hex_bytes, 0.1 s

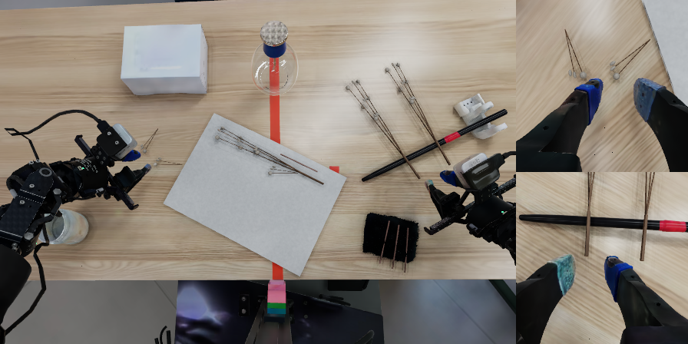R 279 637 115, -33 72 61, 87 -1 49, 23. L -257 652 156, 43 82 38, 66 0 -75, 27. Camera 701, -5 98 20, 100 6 0

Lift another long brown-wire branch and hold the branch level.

800800800800800800BC7800800800800800800B18
